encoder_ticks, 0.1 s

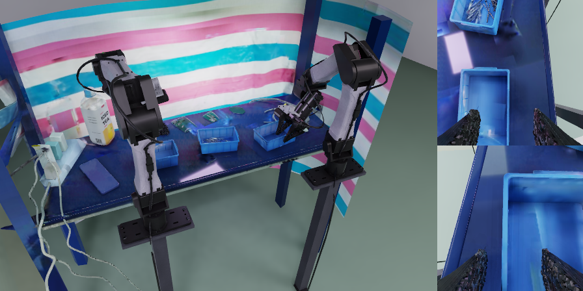R joints -5 88 42 -54 -40 -108, 198 -216 44, -7 66 -75, 99 14 3, 44. L joints 5 84 78 -88 34 99, 233 235 194, -3 -56 -83, -100 5 0, 43. Camera -679 386 842, 72 -29 -63, -37 -93 1
1992,3049,2526,1432,1588,818,44,2100,3006,2932,1049,2434,3170,43

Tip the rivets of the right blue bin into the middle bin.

2017,2944,2678,1199,1605,879,44,2100,3006,2932,1049,2434,3170,44
